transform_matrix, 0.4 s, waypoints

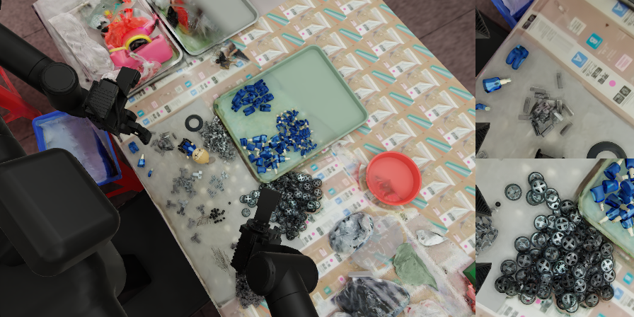R 344 -190 141, 29 9 -95, 54 -84 9, 46. L 187 250 131, -1 -2 -100, 60 -80 1, 80. Camera 245 -191 1117, 15 20 -97, 81 -59 0
right matrix: 0.788 0.540 0.294 0.344 0.541 -0.837 0.087 -0.190 0.293 0.091 -0.952 0.141; gripper: 0.046
left matrix: 0.799 0.601 -0.013 0.187 0.600 -0.799 -0.024 0.250 -0.025 0.012 -1.000 0.131; gripper: 0.080

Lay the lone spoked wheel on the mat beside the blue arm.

right matrix: 0.717 0.697 0.017 0.335 0.697 -0.717 0.005 -0.116 0.015 0.008 -1.000 0.072; gripper: 0.041
left matrix: 0.800 0.601 0.010 0.246 0.601 -0.799 -0.016 0.351 -0.001 0.019 -1.000 0.158; gripper: 0.108
